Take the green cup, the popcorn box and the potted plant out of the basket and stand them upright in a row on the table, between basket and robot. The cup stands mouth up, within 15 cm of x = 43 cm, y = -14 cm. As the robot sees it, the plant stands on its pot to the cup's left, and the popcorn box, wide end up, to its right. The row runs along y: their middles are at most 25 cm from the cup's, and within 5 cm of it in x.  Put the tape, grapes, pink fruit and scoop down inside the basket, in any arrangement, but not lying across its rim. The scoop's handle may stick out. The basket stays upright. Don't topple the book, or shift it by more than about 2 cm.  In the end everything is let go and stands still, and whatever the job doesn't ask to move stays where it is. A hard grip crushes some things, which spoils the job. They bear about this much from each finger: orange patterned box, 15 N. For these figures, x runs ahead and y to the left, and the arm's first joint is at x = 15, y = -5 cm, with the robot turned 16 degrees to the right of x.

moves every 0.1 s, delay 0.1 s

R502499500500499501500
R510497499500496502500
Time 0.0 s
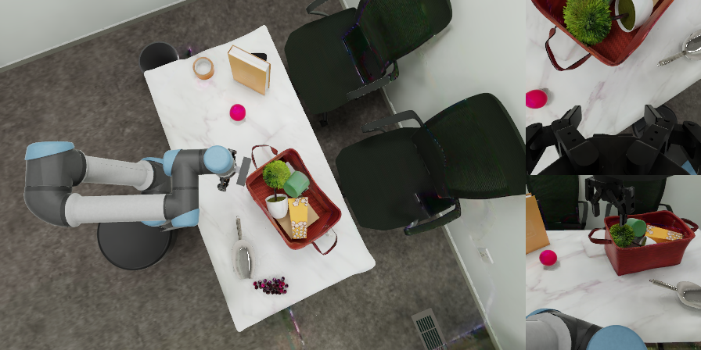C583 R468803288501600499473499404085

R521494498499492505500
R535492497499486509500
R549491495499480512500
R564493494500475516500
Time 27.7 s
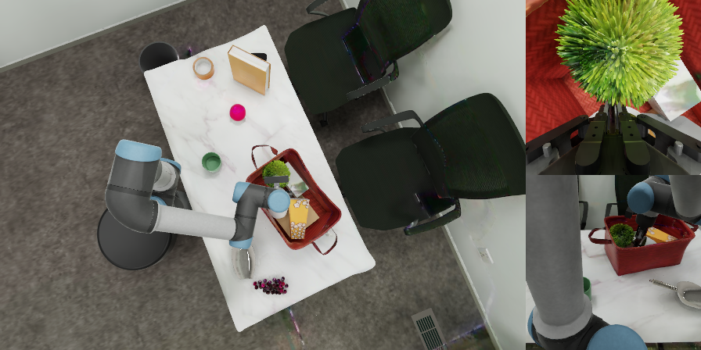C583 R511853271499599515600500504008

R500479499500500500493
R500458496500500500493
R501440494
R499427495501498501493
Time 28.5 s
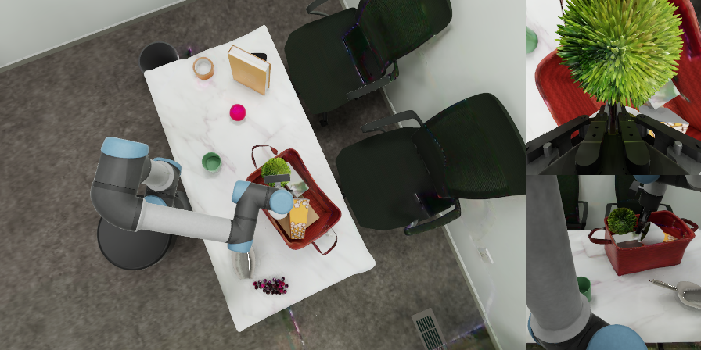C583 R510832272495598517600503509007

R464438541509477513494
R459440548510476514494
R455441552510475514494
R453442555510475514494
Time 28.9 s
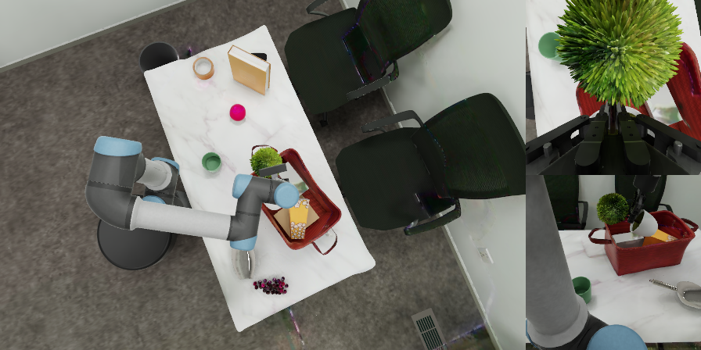C583 R501816282479595523595514529007

R463455542507481511494
R463456543507482511494
R462456544507482511494
R458454549508480512494
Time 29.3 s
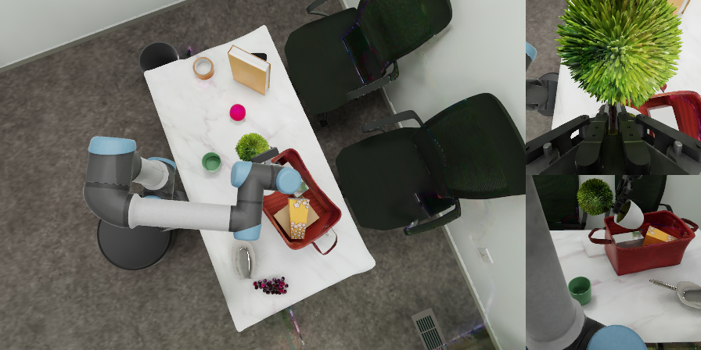C583 R491805294466591524586521546006

R454451554508479512494
R452450556509478513494
R463461543507483510494
R474472530505489507494
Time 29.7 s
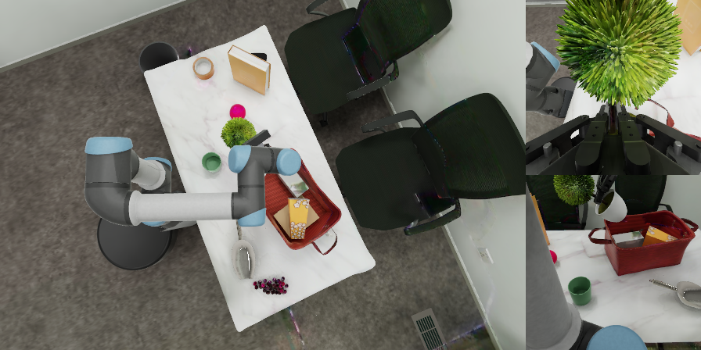C583 R481794307452585523575525562006

R485483517503494504494
R493491508501497502494
R497495504
R499496501
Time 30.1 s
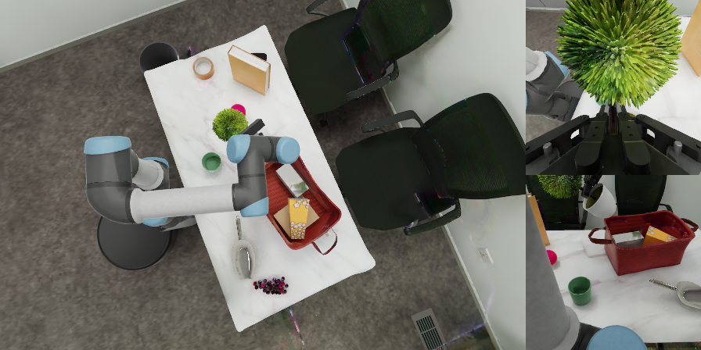C583 R477790311448582522570526566006

R500497500
R500498500
hold
hold
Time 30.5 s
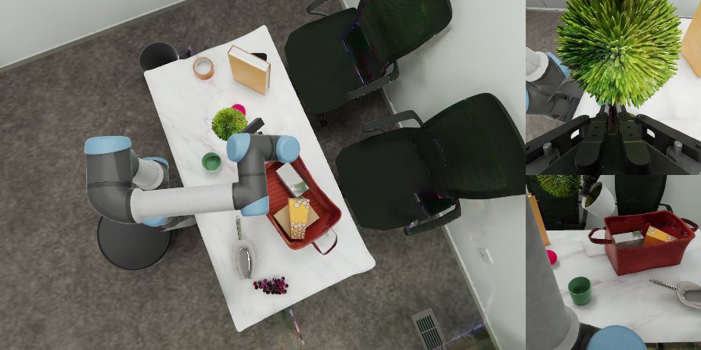C583 R477789311448582522570526566006

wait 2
R496511506502497502494
R482539524506488509494
R458577547512476518494
R423615568518464529494
R429601559516469526494
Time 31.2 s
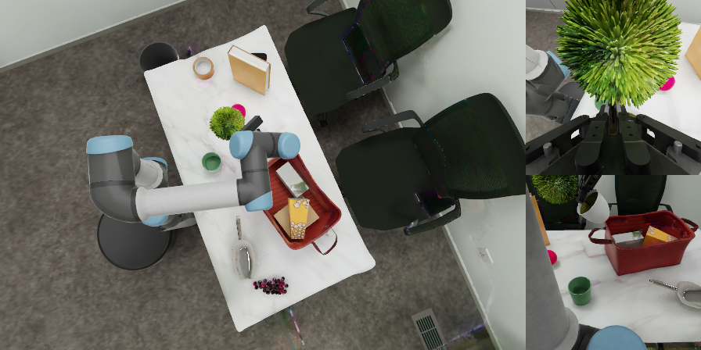C583 R472801318438576520559528576006

R442575543512477520494
R417586542513474525494
R385599541516470532494
R398584533513474528494
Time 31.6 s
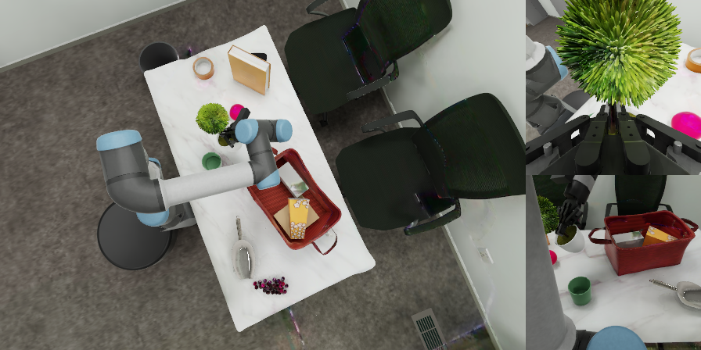C583 R454823331420559511532527591006

R419562522510481522494
R405561514510481524494
R397559507510482525494
R402553503509483524494
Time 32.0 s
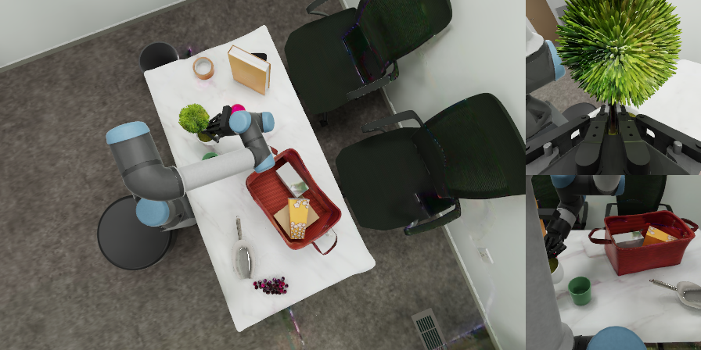C583 R431840337408540500509522597006

R424539500507488518494
R451524498504492512494
R473512498502496507494
R486506498501498503494
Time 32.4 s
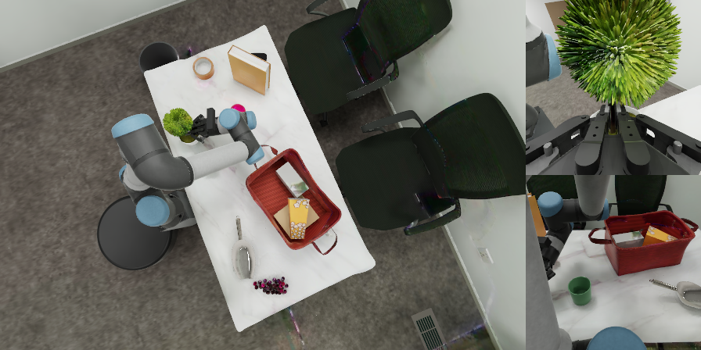C583 R414849338404527492497516599006

R493503499
R496502499
R498501500
hold
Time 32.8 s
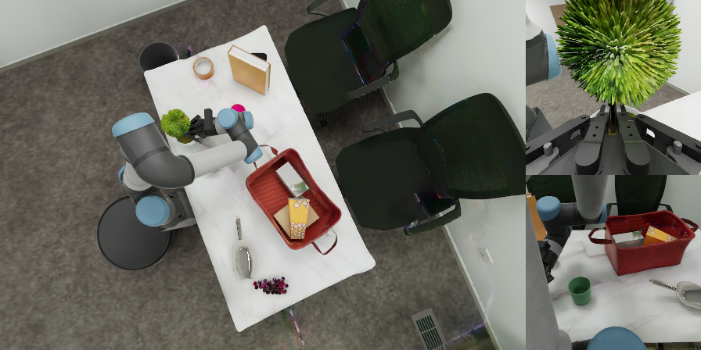C583 R412850337404526491496516599006

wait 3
R501500500
R501501500
R501502500
R501502500
R501503500
R501503500
R501503500
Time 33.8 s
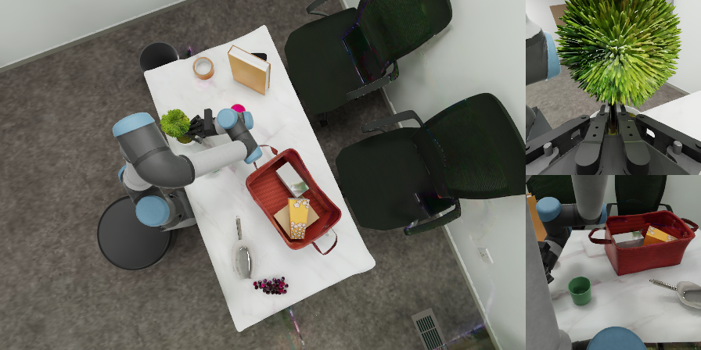C583 R412851337404526492496516599006

R500503499
R500503499
R500503499
R500503499
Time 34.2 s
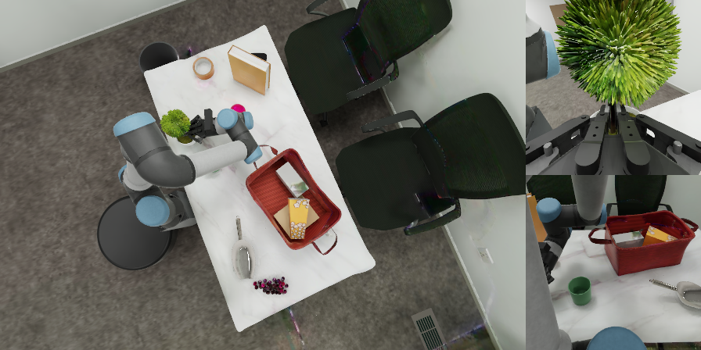C583 R412851337404526492496516599006

R500500500
hold
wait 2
R500500500500500500540
R500500500500500500540
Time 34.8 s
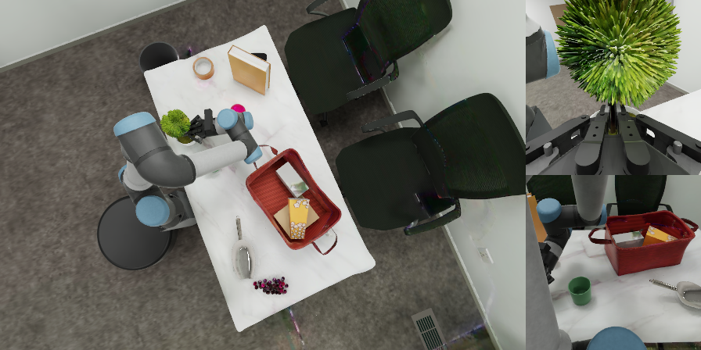C583 R412851337404526492496516599006

R500500500500500500540
R500500500500500500540
R500500500500500500540
R500500500500500500540
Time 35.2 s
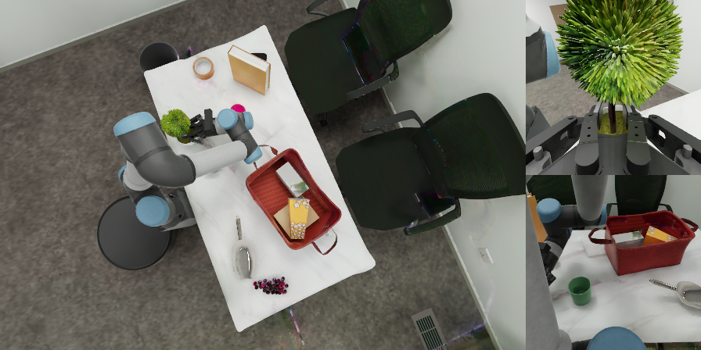C583 R412851337404526492496516599044

R500500500500500500540
R500500500500500500539
R500500500500500500534
R500500500500500500522
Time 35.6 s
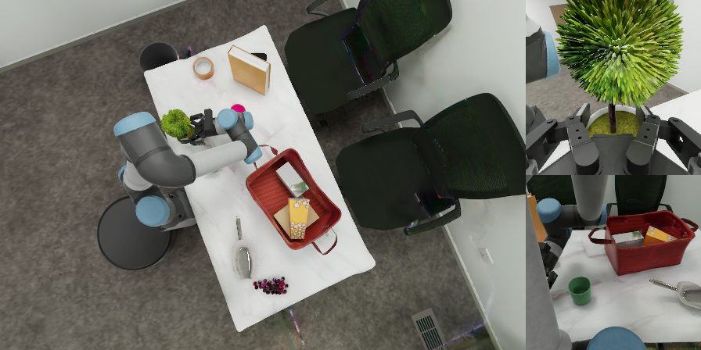C583 R412851337404526492496516599078

R500500500500500500507
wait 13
R505500500
R509500501
R518494502
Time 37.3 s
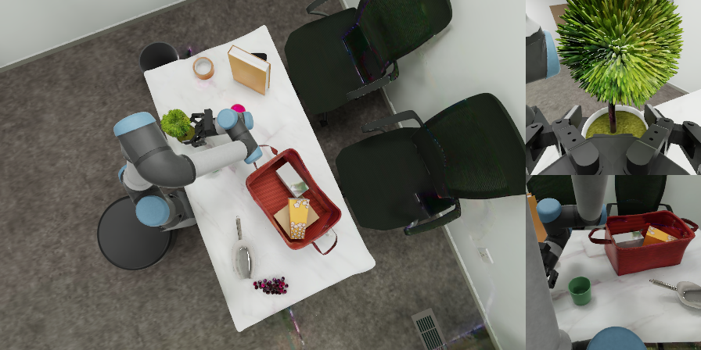C583 R412851338404526492496516599085

R525489502
R539479504
R550471505
R559463506
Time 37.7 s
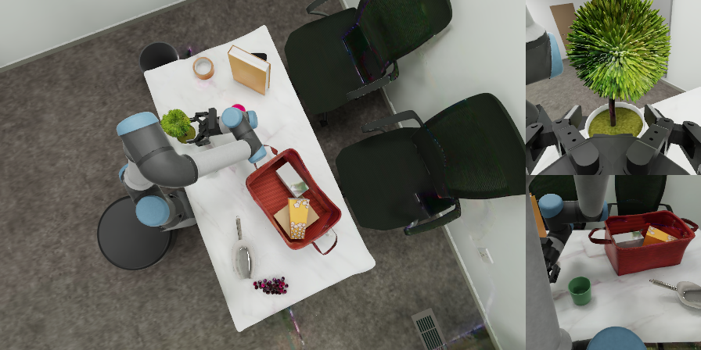C583 R419848338404526492496516599085

R564458506
R557447501498502496500
R548438496496505493500
R545434489494508488500
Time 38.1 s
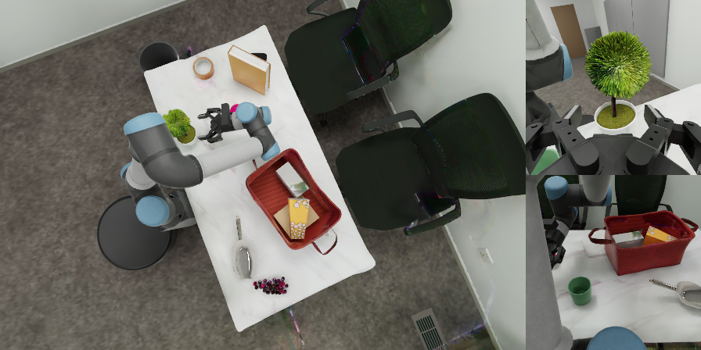C583 R432839339404527492496516599085

R545431484492510484500
R549434479491511482500
R553437475490512480500
R557441472490512480500
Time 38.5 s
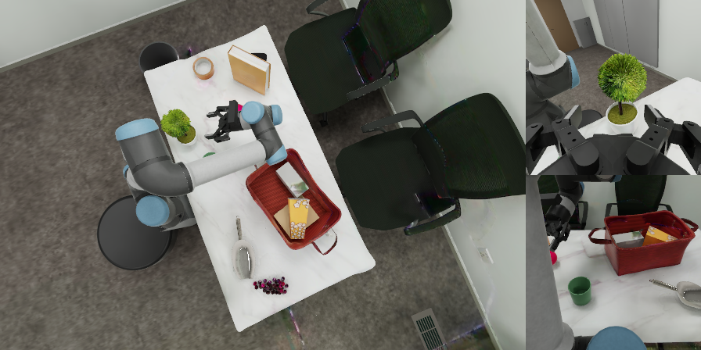C583 R445821335408539497507523597085

R560444470490512479500
R563447469490512479500
R565449468490512479500
R550461475492510484500
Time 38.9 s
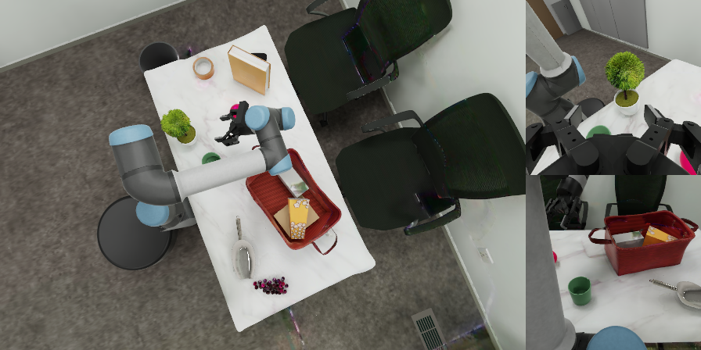C583 R457810329415552502519529594085

R534473483495507489500
R519484490497504494500
R509491494498502497500
R504495497
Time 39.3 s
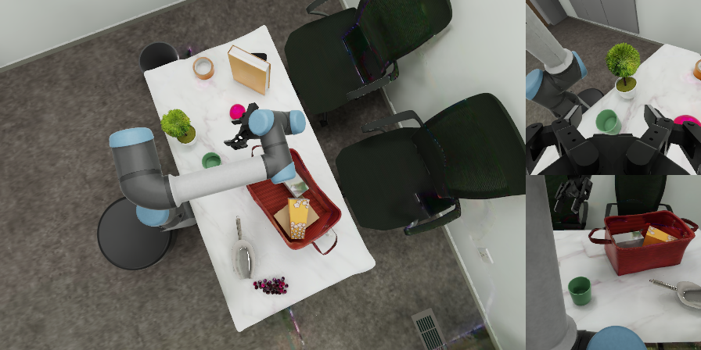C583 R467803324421561504529531591085

R502497498
R501498499
hold
hold
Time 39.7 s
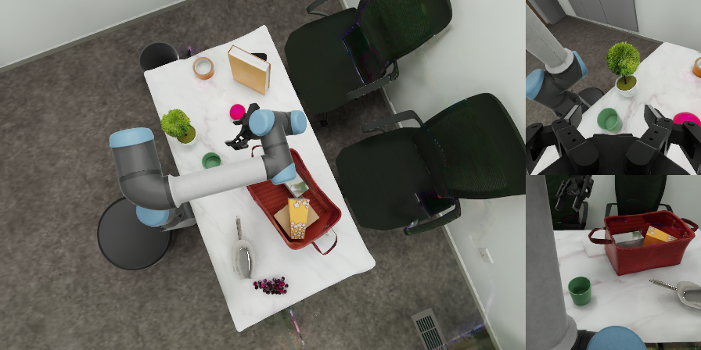C583 R468802324421562504529532590085

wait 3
R502503499500501499500
R510508495499503497500
R522517488496506493500
R536527479493510489500
R551538469490514484500
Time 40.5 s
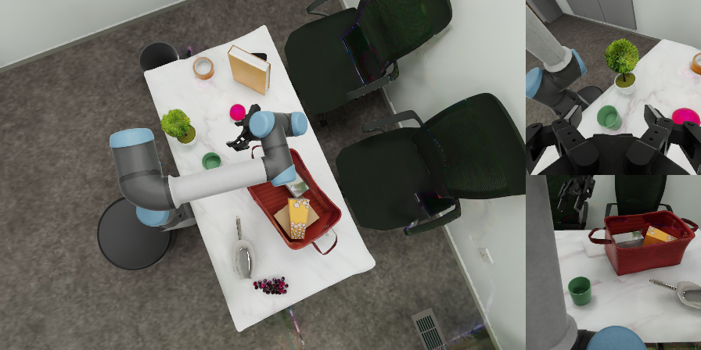C583 R471804322424565505533532589085

R565546458487519479500
R577551447485524475500
R586554436483528472500
R591554425481533470500
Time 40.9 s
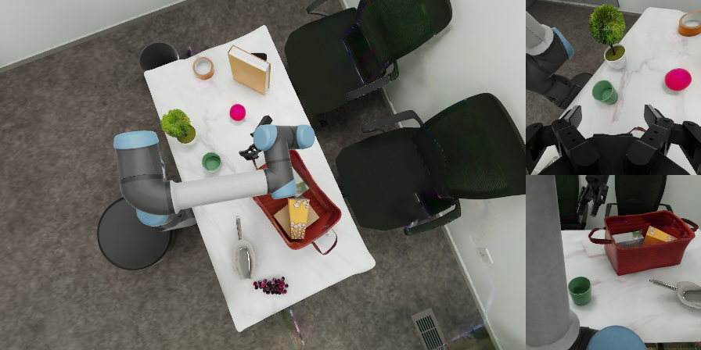C583 R487815312438578509553534578085

R593551416480536469500
R571538432484529476500
R569534426484530476500
R567530420484532475500
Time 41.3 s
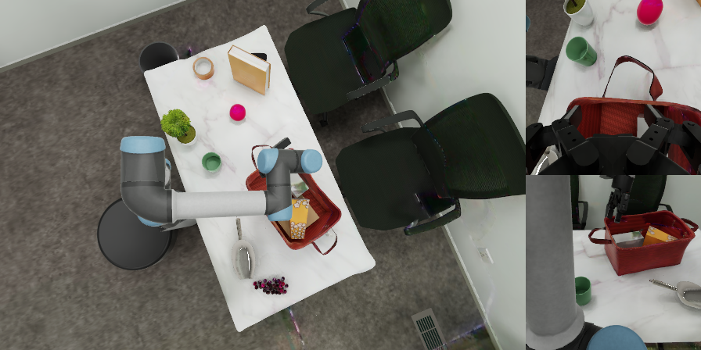C583 R507826293460591509578529555085

R568527411483535473500
R566523404483538472500
R560518403484538473500
R551513407486536475500
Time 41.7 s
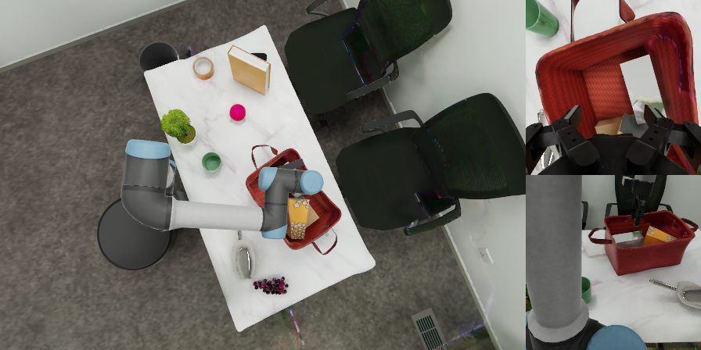C583 R521832275480598505594517530085

R541509417488532478500
R530505431490526482500
R520503449493519487500
R512502467495512492500
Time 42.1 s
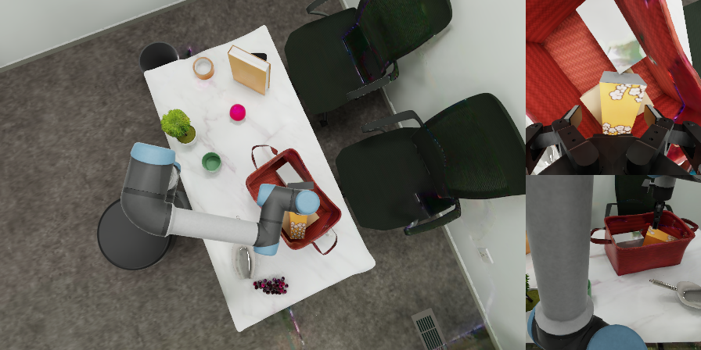C583 R533834253501600496600499500085

R506502481497507495500
R503501490499504497500
R501501495
R500501498
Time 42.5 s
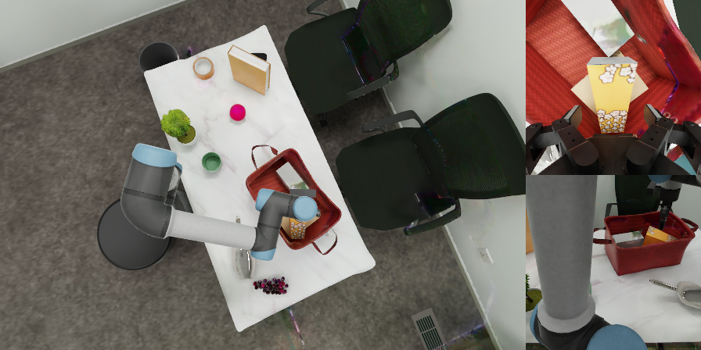C583 R534834248505600493600495495085

hold
hold
hold
hold
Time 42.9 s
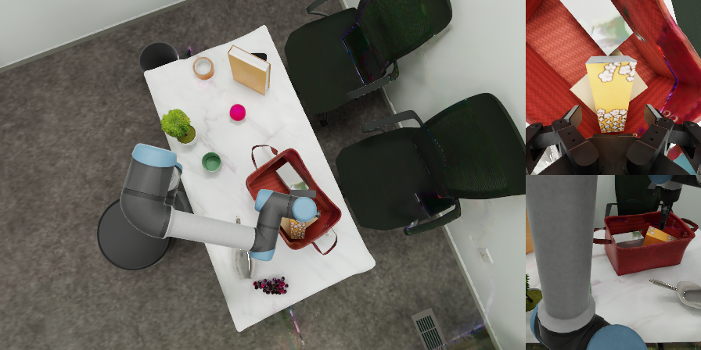C583 R534835248505600493600494494085

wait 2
R500506500499499501500
R501512499499499502500
R501518499499499503500
R501523499500499504500
R501525499500499505500
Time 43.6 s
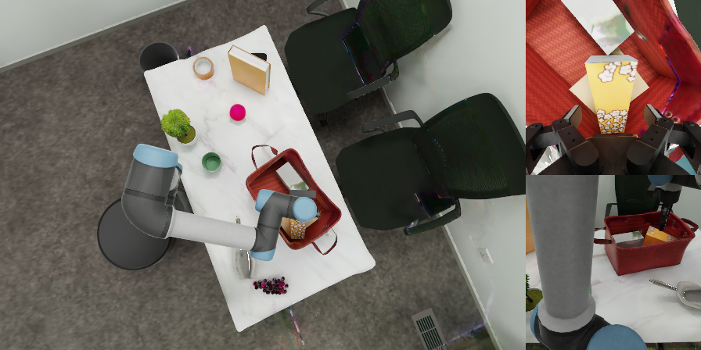C583 R534837248504600493600496494085

R501526499500499505500
R501527499500498505500
R501525499500498504500
R501525500500498503500
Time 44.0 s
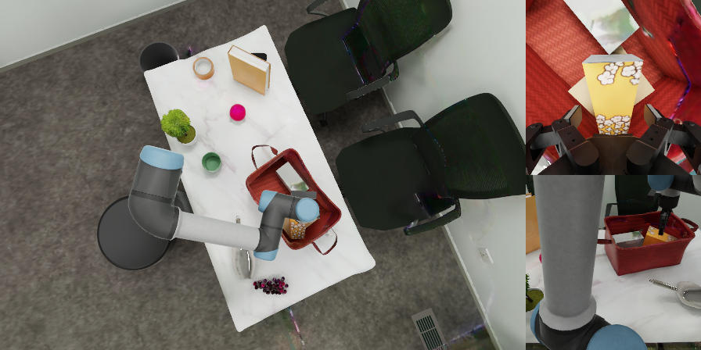C583 R534843247500600493600499495085

R501526500
R500527500
R500527499
R500527499
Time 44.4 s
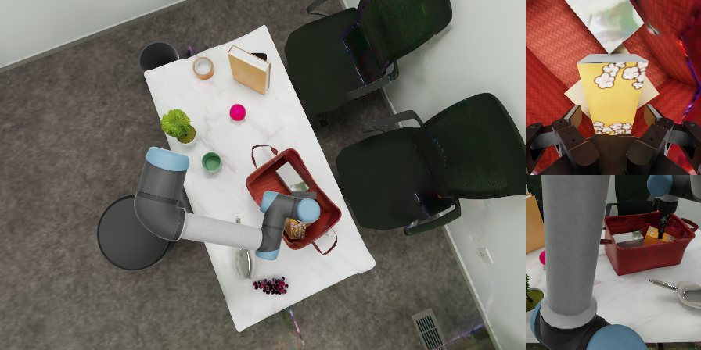C583 R535849247499600493600501496085

R500527499
R500525499
R499523498
R499521498
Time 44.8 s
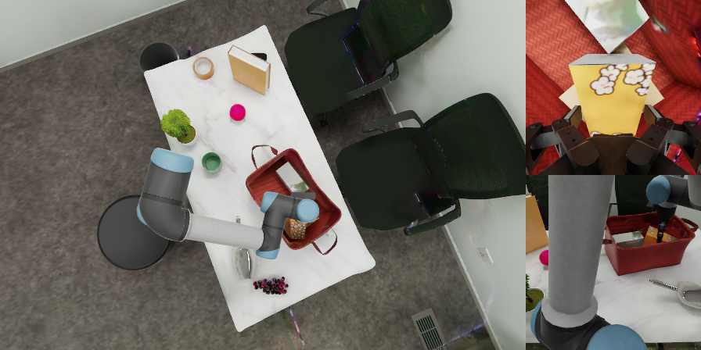C583 R535854247499600493600501496085

R499517498
R499514499
R500511499
R500508499
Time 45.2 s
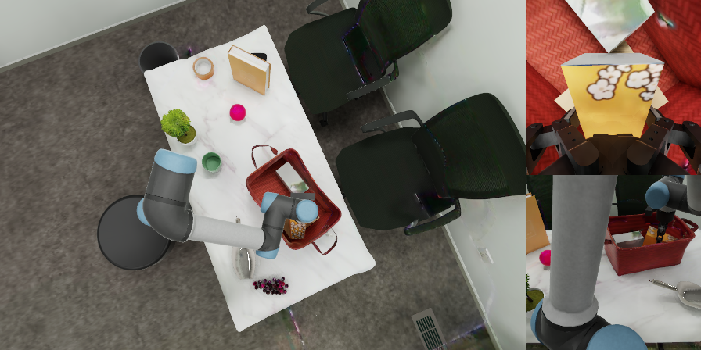C583 R534857247499600493600501496085

R500506499500500501483
R500504499500500501483
R499503500500500501483
R499502500
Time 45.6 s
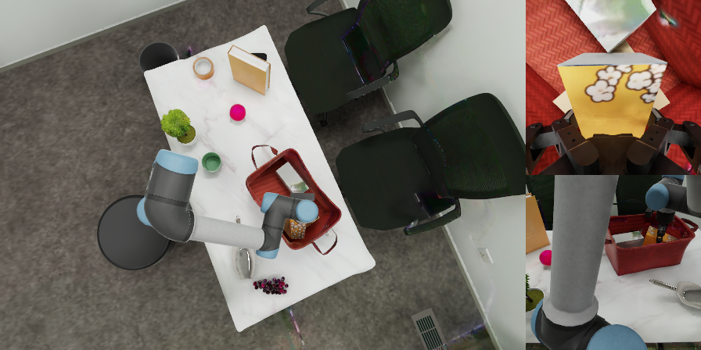C583 R534859247499600493600501496075

R500501500500500500493
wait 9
R500489501
R500478503
R500456505
